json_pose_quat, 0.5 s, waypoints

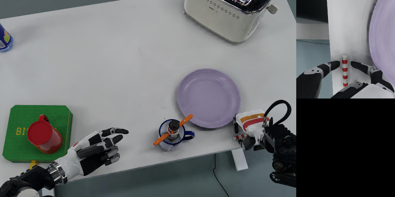R 348 -302 10, -10 14 -99, 99 2 -10, 20, tips -8 110 204, -9 154 207, -16 119 145, -37 124 145, -55 128 144. L 346 37 233, 4 -90 44, 52 -36 -77, 46, tips -16 111 185, -12 184 187, 1 134 131, 21 141 129, 39 150 128. Camera 148 9 948, 37 -7 -93, -18 -98 0
{"right": {"position": [0.348, -0.302, 0.010], "rotation": [0.085, -0.701, -0.708, -0.012], "gripper": 0.020, "thumb": [-0.008, 0.110, 0.204], "index": [-0.009, 0.154, 0.207], "middle": [-0.016, 0.119, 0.145], "ring": [-0.037, 0.124, 0.145], "little": [-0.055, 0.128, 0.144]}, "left": {"position": [0.346, 0.037, 0.233], "rotation": [0.241, 0.128, 0.513, -0.814], "gripper": 0.046, "thumb": [-0.016, 0.111, 0.185], "index": [-0.012, 0.184, 0.187], "middle": [0.001, 0.134, 0.131], "ring": [0.021, 0.141, 0.129], "little": [0.039, 0.150, 0.128]}}

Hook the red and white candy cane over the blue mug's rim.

{"right": {"position": [0.345, -0.304, 0.000], "rotation": [0.086, -0.702, -0.707, -0.010], "gripper": 0.000, "thumb": [-0.008, 0.116, 0.202], "index": [-0.009, 0.149, 0.204]}, "left": {"rotation": [0.241, 0.129, 0.513, -0.814], "gripper": 0.043}}
